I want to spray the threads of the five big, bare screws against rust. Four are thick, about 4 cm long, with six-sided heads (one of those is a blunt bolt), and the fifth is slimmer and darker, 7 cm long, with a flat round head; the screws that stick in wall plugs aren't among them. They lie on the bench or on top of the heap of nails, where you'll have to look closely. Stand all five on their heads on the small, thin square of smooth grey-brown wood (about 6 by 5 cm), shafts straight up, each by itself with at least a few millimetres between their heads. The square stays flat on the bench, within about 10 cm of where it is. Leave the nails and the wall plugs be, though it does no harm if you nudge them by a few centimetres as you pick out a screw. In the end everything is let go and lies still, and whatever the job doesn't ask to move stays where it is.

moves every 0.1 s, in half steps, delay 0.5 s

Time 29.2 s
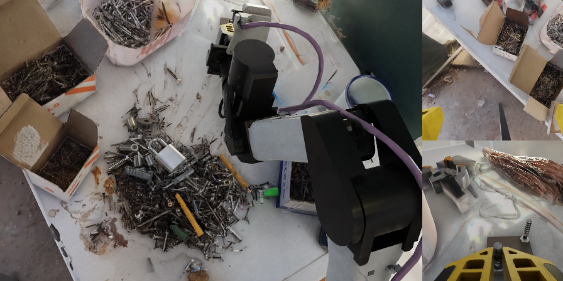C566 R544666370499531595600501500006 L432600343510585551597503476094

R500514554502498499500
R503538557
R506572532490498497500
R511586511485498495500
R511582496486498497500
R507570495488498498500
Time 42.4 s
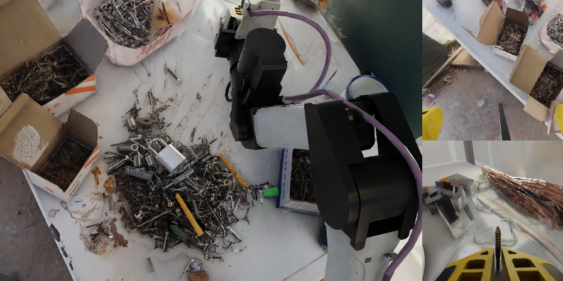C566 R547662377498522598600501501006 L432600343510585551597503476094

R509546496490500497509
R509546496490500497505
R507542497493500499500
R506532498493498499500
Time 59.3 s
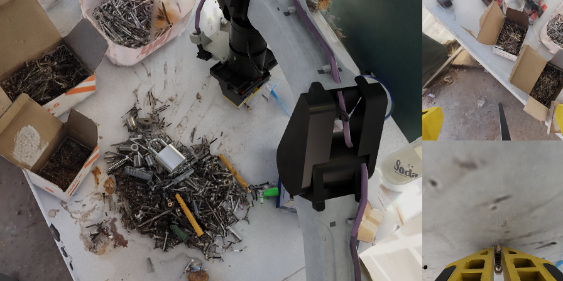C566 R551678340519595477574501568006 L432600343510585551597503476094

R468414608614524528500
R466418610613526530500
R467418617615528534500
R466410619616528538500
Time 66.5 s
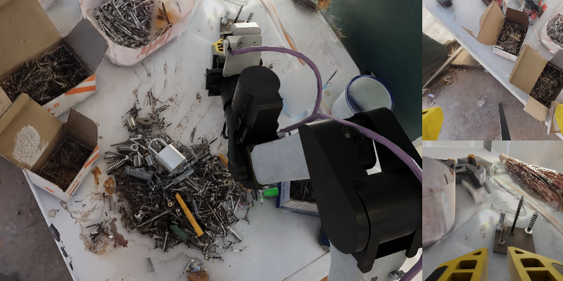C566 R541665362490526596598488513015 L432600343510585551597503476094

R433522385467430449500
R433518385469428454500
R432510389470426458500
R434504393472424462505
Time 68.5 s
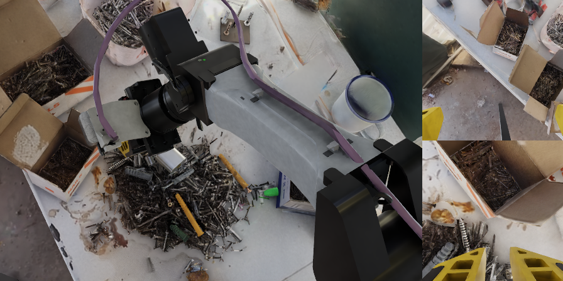C566 R499666313452588492456483588019 L432600343510585551597503476094

R505498474488498498500
R506500483492500497500
R504500490
R503498497
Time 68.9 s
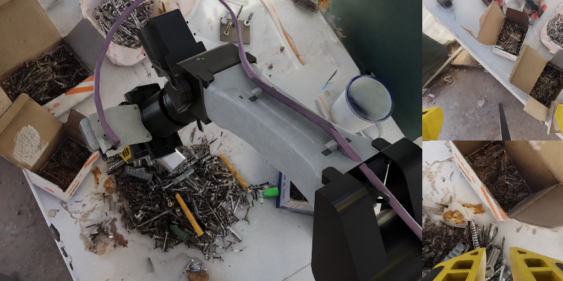C566 R499666311453588489453486587019 L432600343510585551597503476094

hold
hold
hold
hold
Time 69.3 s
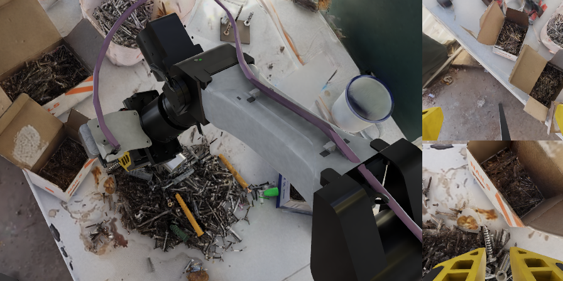C566 R499666307454587483452491587019 L432600343510585551597503476094

R501514502
R500530500
R501546497
R499556498
R498552501
R497548503
R498542501
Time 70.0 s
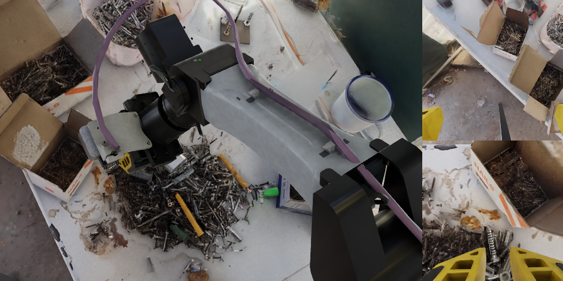C566 R500666306454587483452492587019 L432600343510585551597503476094

R500538500
R502536499
R502534499
R503532497
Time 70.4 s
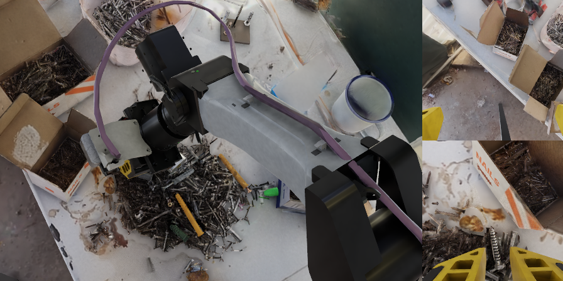C566 R500671306454587483451491587019 L432600343510585551597503476094

R503528497
R505526496
R505526496
R505526496497502497495
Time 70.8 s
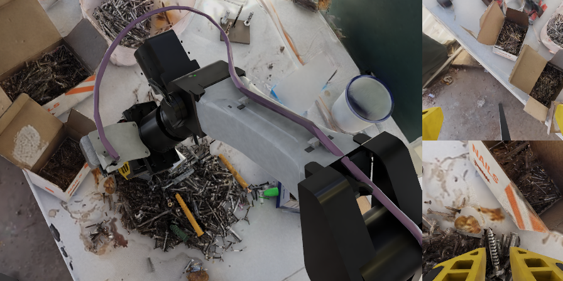C566 R499673306453587484451490587019 L432600343510585551597503476094

R505522496497502497495
R505516496497502497491
R502508499499502496493
R502508499499502498494
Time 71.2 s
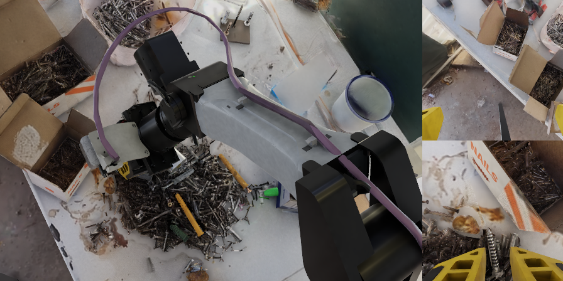C566 R499674306453587484451490587019 L432600343510585551597503476094

R502508499499500498495
R502508499499500498495
R502508499499500498495
R502508499499500498505
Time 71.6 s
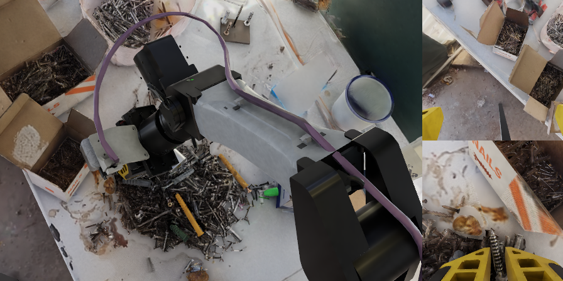C566 R499676306453587483452491587010 L432600343510585551597503476094

R503492501502500499500
R504478500505500502500
R513452506510504504500
R522426513516508509500
R542412529516522509500
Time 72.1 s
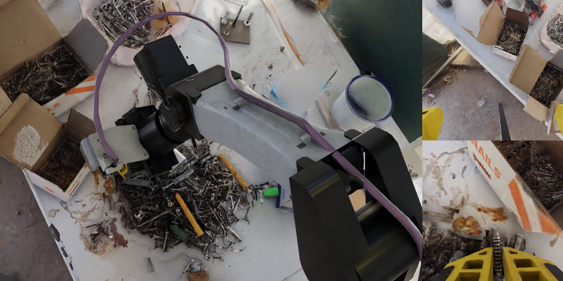C566 R499676306453587483452491588007 L432600343510585551597503476094

R555402547517532510500
R550410551515532511500
R556430553512536508500
R560444554507536508500
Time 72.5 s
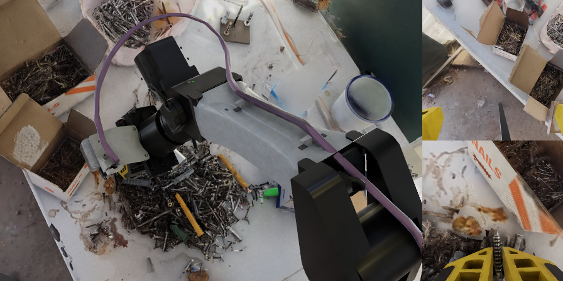C566 R500676305453587484453490588007 L432600343510585551597503476094

R559450550507536506500
R566450558507538506500
R569450559509538507500
R563452555509536507500
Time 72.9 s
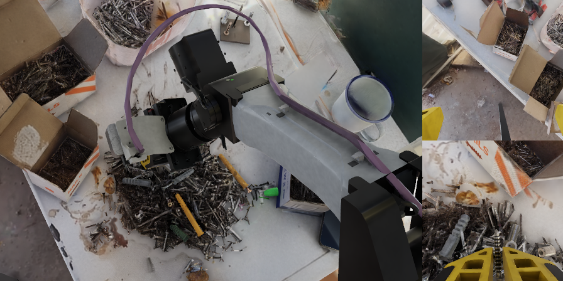C566 R508668310450587494465487593007 L432600343510585551597503476094

R567460555507536506500
R566462558507536506500
R563464557506534504500
R564476558504536505500
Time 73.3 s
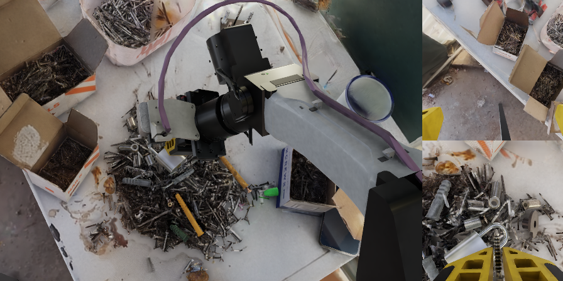C566 R517668315450587499481490598007 L432600343510585551597503476094

R565486560501536504500
R560492558501534504500
R553496557499532503500
R542492552501526504500
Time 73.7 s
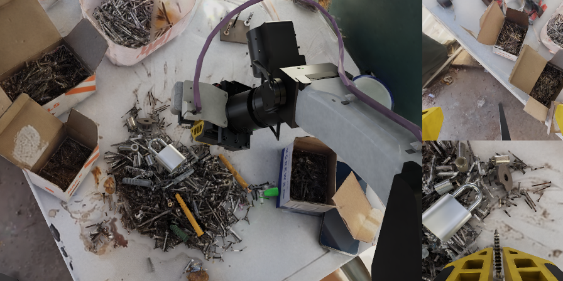C566 R530669322451587507502493600007 L432600343510585551597503476094

R533488549503524503500
R526482543505518502500
R519482538505514502500
R515482537507510501500
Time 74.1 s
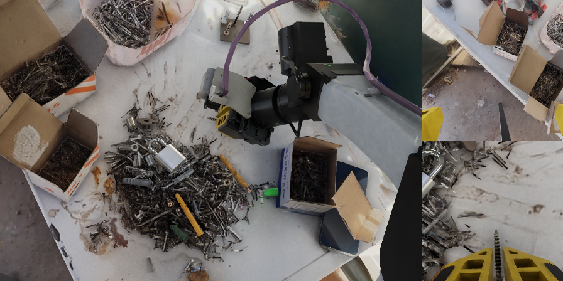C566 R540672327453587511520498598007 L432600343510585551597503476094

R513484533507508501500
R513484532507506501500
R513488532505506502500
R511488528505506502500
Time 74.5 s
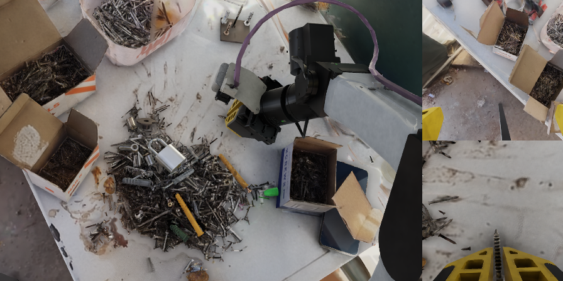C566 R545676330454588512531503595007 L432600343510585551597503476094

R511492523506504500500
R510498520506504500500
R510498520506504500500
R510496520506502500500
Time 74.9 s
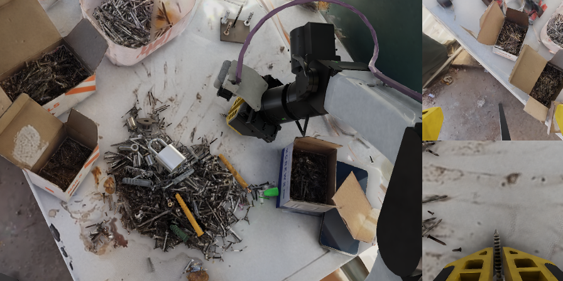C566 R545677331454588512533505594007 L432600343510585551597503476094

R510498520506502500500
R510498520506502498500
R509498518507502497500
R509496518507502497500
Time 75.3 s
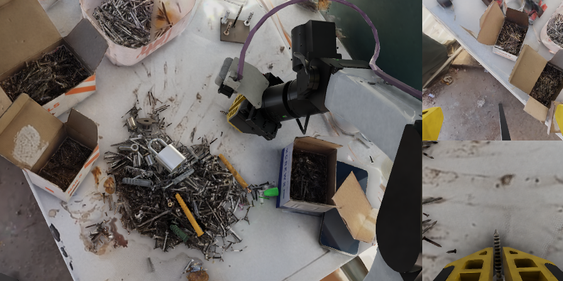C566 R545677332453588512534505594007 L432600343510585551597503476094

R511498517507502497500
R511498517506502498500
R510498515506502498500
R510498515506502498500
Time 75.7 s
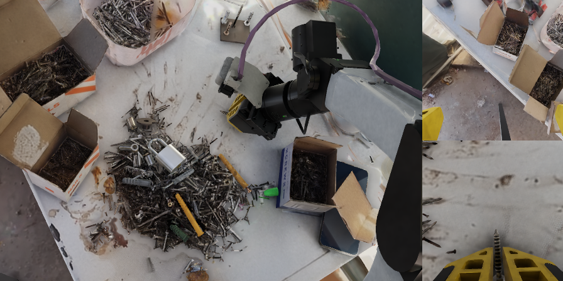C566 R545677332453587512535505594007 L432600343510585551597503476094

R510498515506502498500
R510498515506502498500
R510498513506502498500
R510498513505502496500
R510498513
R508498510
R507496508
R506498504
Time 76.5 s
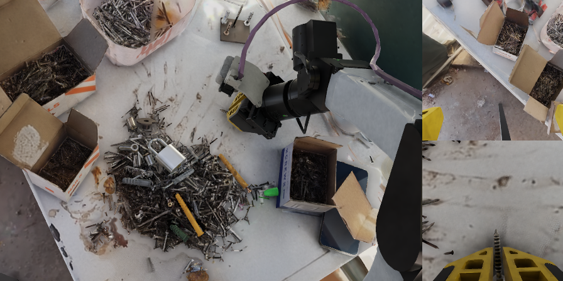C566 R545677333452587513535505594007 L432600343510585551597503476094

R503496503
hold
hold
hold
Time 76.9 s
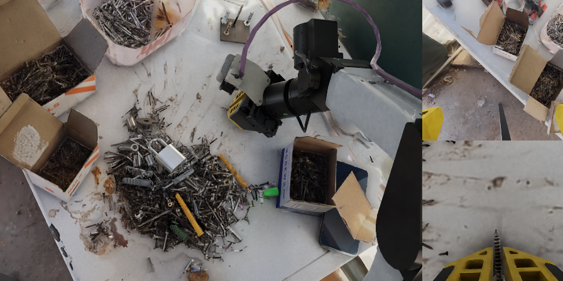C566 R546677334453587515535503594007 L432600343510585551597503476094

hold
R499498496
R499498496
R499498496
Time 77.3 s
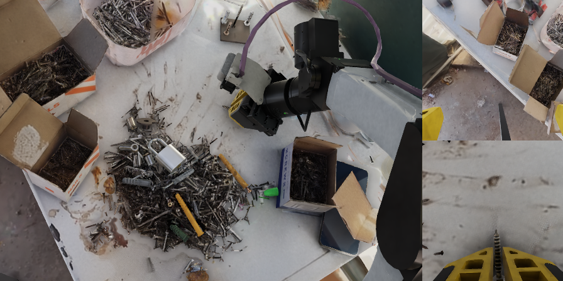C566 R546677335453587516535502593007 L432600343510585551597503476094

R499498496
hold
R500498496498500501514
R500498496498500501514
R499498496499500503509
R494496496
R494496496
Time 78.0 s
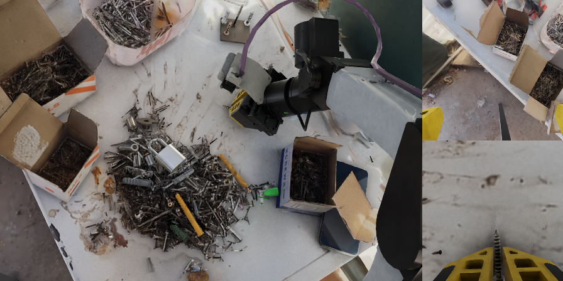C566 R547677335454587516536502593007 L432600343510585551597503476094

R494496496
R494482496503498503500
R495466498508498503500
R493446499507500495500
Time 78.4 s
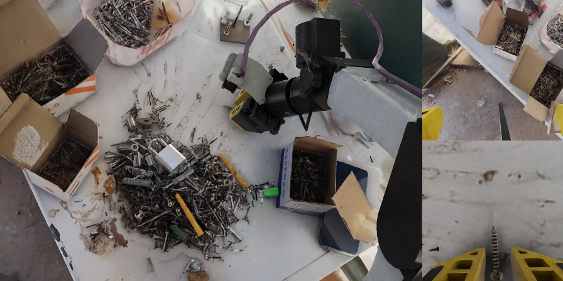C566 R548678335455588516536502593020 L432600343510585551597503476094

R493426499506500489500
R495418504500502472500
R492418512494502459500
R493432509483502442500
R500452496472504429500
R511486485464504420500
R520510470456504412500
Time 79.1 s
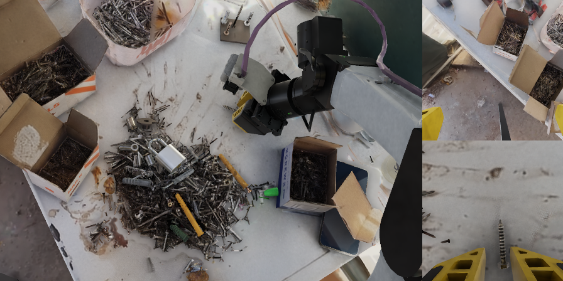C566 R548674333458590514537502593020 L432600343510585551597503476094

R528520463458500411500
R533512463463496413500
R534510467471494428500
R534512471476494441500
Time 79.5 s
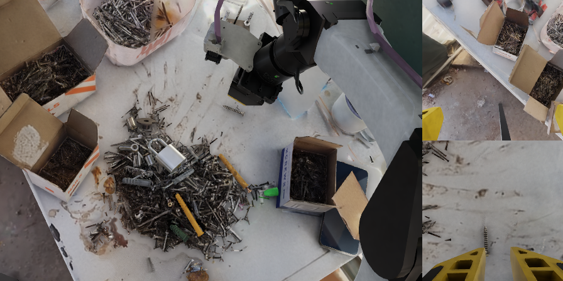C566 R544662339482598511534496594020 L432600343510585551597503476094

R532504477484498461500
R526494483492498475500
R517486489499500486500
R509486494501498491500
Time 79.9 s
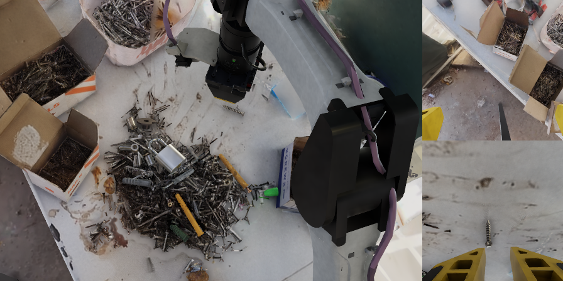C566 R542666339520598493531500595020 L432600343510585551597503476094

R505488496501498493500
R503488497500498494500
R500488496
R499490498
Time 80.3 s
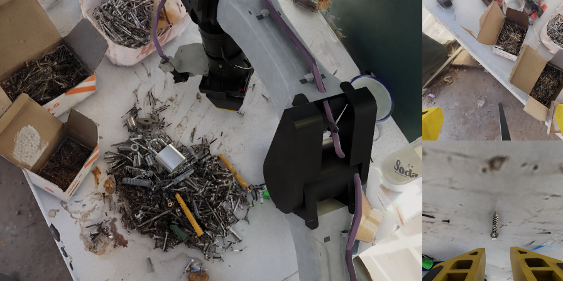C566 R546669336537592486529503596020 L432600343510585551597503476094

R496494501
R497494503
R497496503
hold
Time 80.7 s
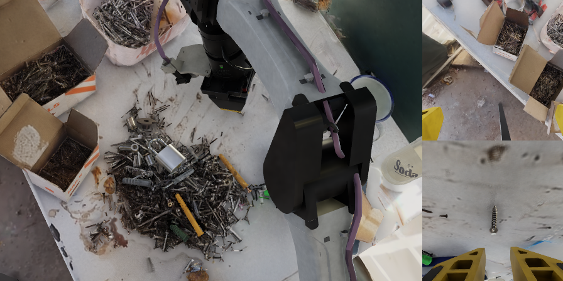C566 R547668335540591485529502596020 L432600343510585551597503476094

hold
hold
hold
hold
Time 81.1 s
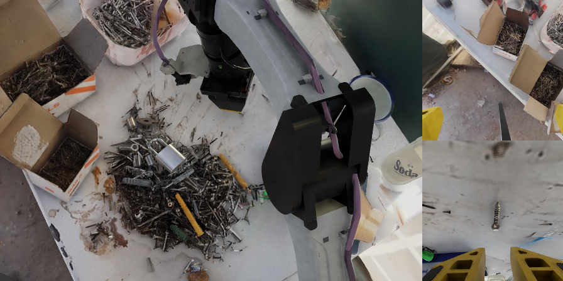C566 R547668335541590486529502596020 L432600343510585551597503476094

R500518500500500500507
R500534500500498500507
R498550501
R499558503503496501500
R496552506
R499546507
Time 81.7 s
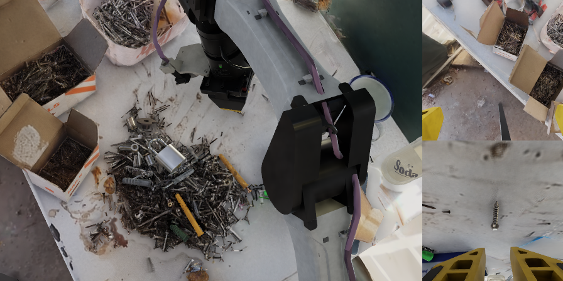C566 R546667335541590486529502596022 L432600343510585551597503476094

R496532512505496502500
R497526510
R500520504
R501520502
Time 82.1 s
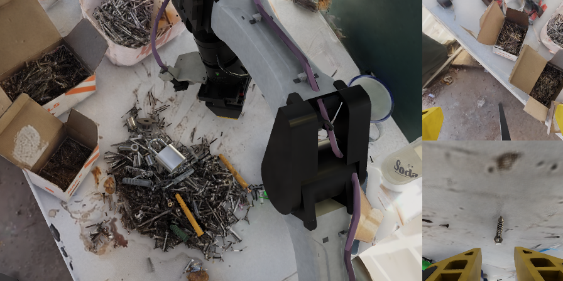C566 R547673334542590485529503596027 L432600343510585551597503476094

R502516499
R502516499
R502516499497496499495
R501516497497496499495
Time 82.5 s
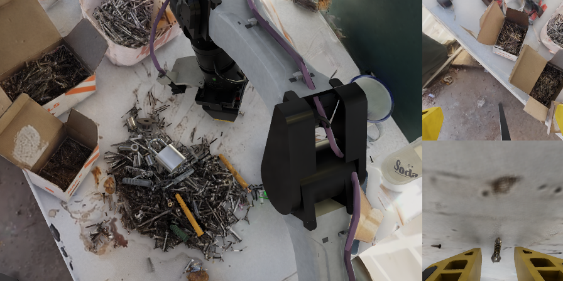C566 R546677335541590487528501596027 L432600343510585551597503476094

R501514497497498499490
R503512497497498499490
R502508499498500501491
R502508499498500501493
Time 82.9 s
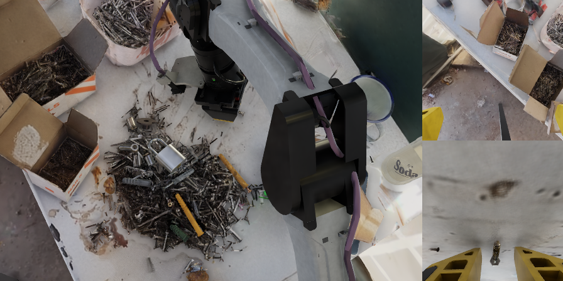C566 R546677335541591488528500596027 L432600343510585551597503476094

R503508501500502500494
R503508501500502500495
R501508502500502500495
R501508502500502500495
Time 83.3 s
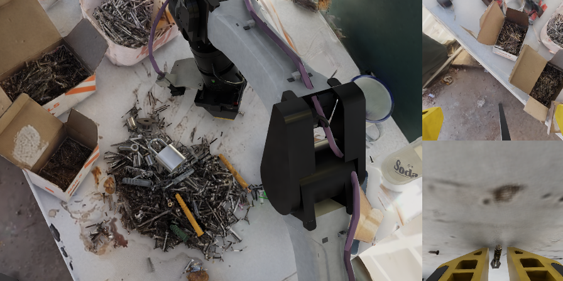C566 R546678335541590488527501596013 L432600343510585551597503476094

R501508502500502500495
R501492504503502501505
R500478504506502504500
R499462509518506508500
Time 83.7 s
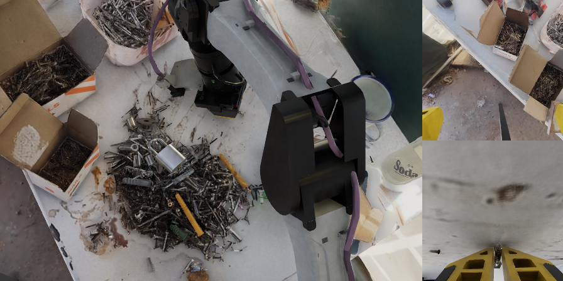C566 R546678335541590488526501596006 L432600343510585551597503476094

R500446515530512512500
R499438524549524521500
R500428537565534528500
R497420551577542536500
R492418568585546541500
R488422578589546546500
R487426581591546550500
R485428588590546552500
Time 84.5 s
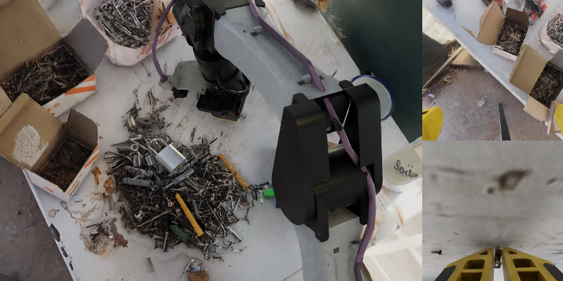C566 R547677334539592492529496596006 L432600343510585551597503476094

R485424597591548556500
R485420603593546560500
R488416604592546563500
R488412604593542566500
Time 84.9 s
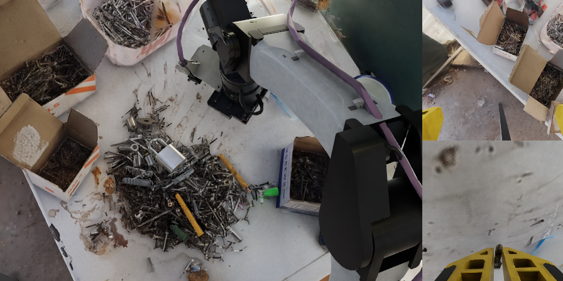C566 R550673336527595518552470580006 L432600343510585551597503476094

R489406608594542568500
R489408603593538573500
R490410599592536573500
R489418591587530573500
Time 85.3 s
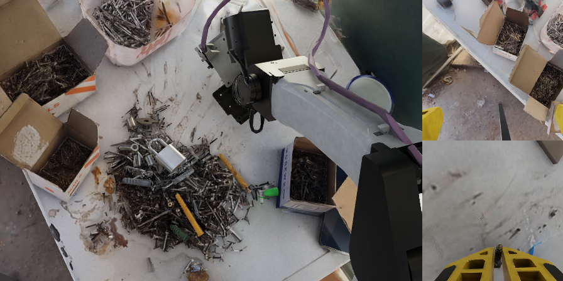C566 R551673343516589543574460554006 L432600343510585551597503476094

R488428582581524569500
R488436574568518557500
R488444567555512547500
R490444551541506533500
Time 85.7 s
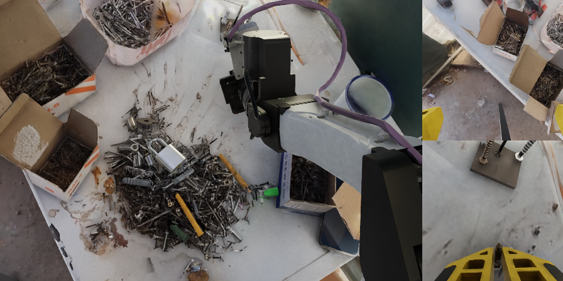C566 R552672352507572569592469524006 L432600343510585551597503476094

R491444538530502522500
R492444529523500515500
R493444525520500512500
R493446525520500512500
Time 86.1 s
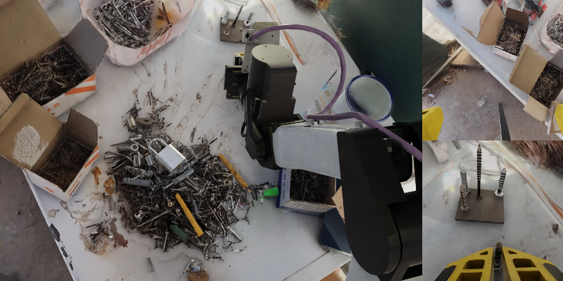C566 R552672361502551586599490504006 L432600343510585551597503476094

R493446525519500510500
R494448522516498509500
R496458517513498506500
R497470510508500503500
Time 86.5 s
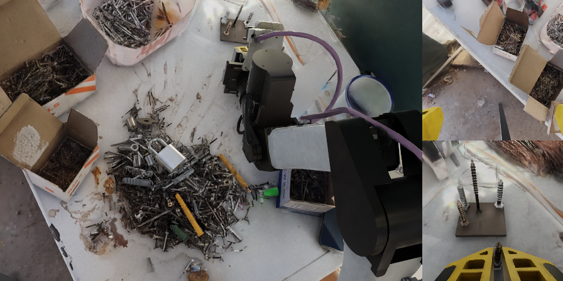C566 R552673363501545589600497501006 L432600343510585551597503476094

R498478505
R499480503
R499484503
R498486501
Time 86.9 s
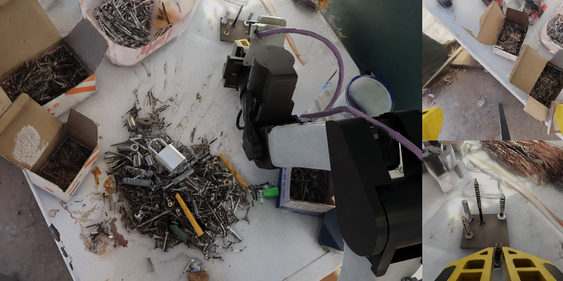C566 R551669365499540591600500501006 L432600343510585551597503476094

R500492500
hold
hold
R499506498
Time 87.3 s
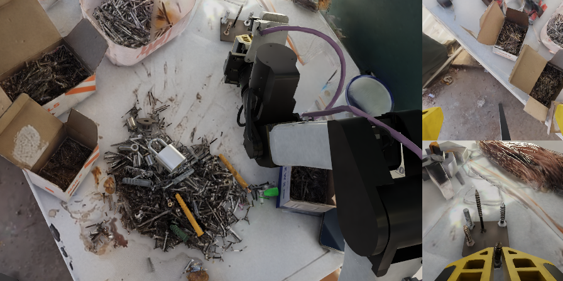C566 R551667366498538592600502501006 L432600343510585551597503476094

R499506498
R499506498
R499506498
R499504498
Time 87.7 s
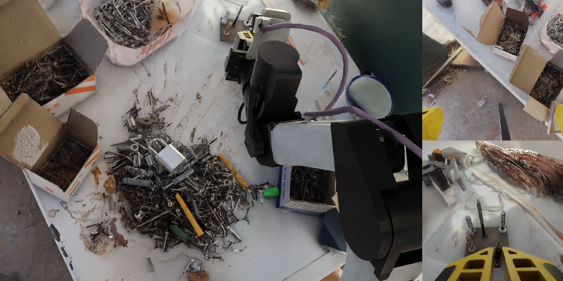C566 R551665366498537593600502501006 L432600343510585551597503476094

R502504499
hold
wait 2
R499504513504500499500
R500508526507500497500
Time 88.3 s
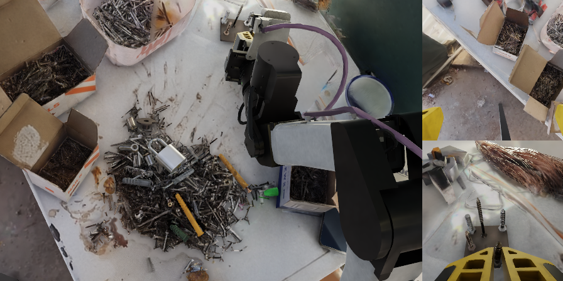C566 R551666366498538593600502501006 L432600343510585551597503476094

R500514537509500494500
R502530538508498493500
R504546522501500493500
R508546510
R505538502
R505534502
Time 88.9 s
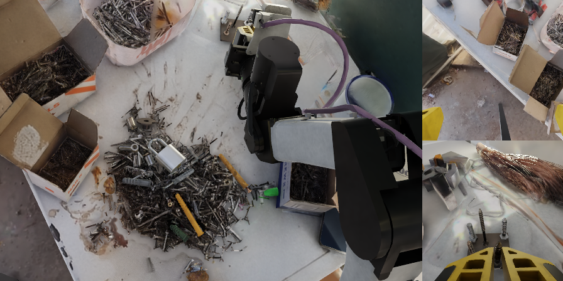C566 R550663369498535594600502501006 L432600343510585551597503476094

R505534502
R504536500
R504536500
R504534500
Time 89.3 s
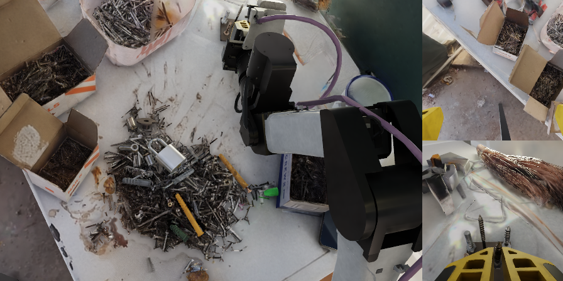C566 R550666372498533594600500502006 L432600343510585551597503476094

R504532500
R504532499
R506530498
R506528498
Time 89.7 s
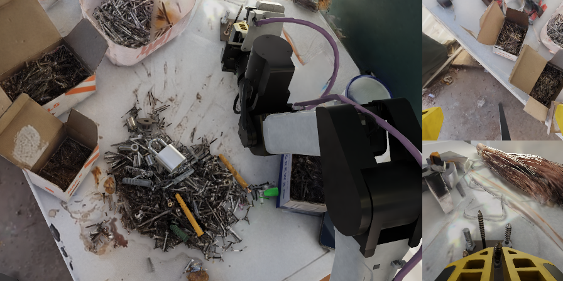C566 R550668373498533594600500502006 L432600343510585551597503476094

R506528498499500498514
R506530498499500498509
R506530498
R506528498
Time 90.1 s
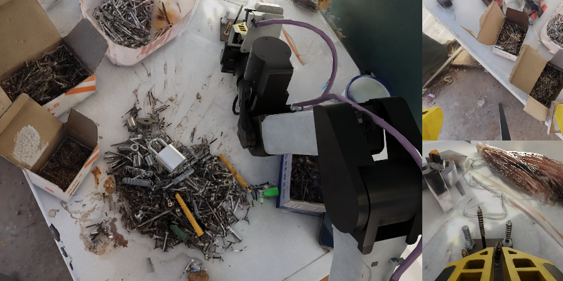C566 R550669373498533595600500502006 L432600343510585551597503476094

R504516499
hold
hold
R500496489
